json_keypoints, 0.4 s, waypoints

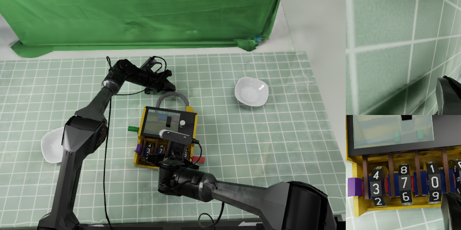R 218 -6 105, 45 -3 -89, -21 -97 -7, 0. L 525 2 26, 12 -76 -64, 10 -64 77, 0. Camera -1 -1 860, 44 0 -90, 0 -100 0
{"right": {"points": [164.7, -2.4, 212.5, 220.5, 3.5, 105.9, 216.2, -15.9, 104.5]}, "left": {"points": [510.6, 92.3, 103.8, 525.7, -4.8, 34.1, 523.7, 7.9, 18.8]}}

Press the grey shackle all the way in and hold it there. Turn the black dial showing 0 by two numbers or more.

{"right": {"points": [151.9, 10.5, 194.5, 214.2, 11.5, 91.5, 211.4, -8.3, 91.5]}, "left": {"points": [510.5, 92.4, 103.7, 525.4, -4.7, 34.0, 523.4, 8.0, 18.7]}}
